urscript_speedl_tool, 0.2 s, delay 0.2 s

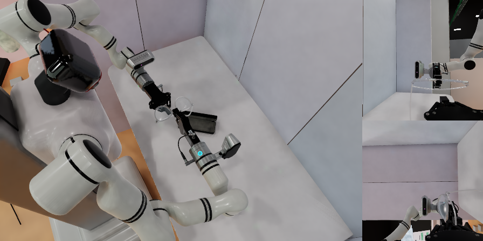R -17 648 420, -48 -3 88, -1 100 2, 6. L -43 688 450, 58 0 -82, -82 -1 -58, 0. Camera 919, 0 86 51, 100 0 0

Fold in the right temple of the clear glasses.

speedl(in_tool([0.000, 0.000, 0.000, 0.00, 0.00, 0.00]), a=5) # right
rq_move(255) # right
speedl(in_tool([-0.019, -0.145, 0.022, 0.19, 0.00, -0.03]), a=5) # left
rq_move(255) # left
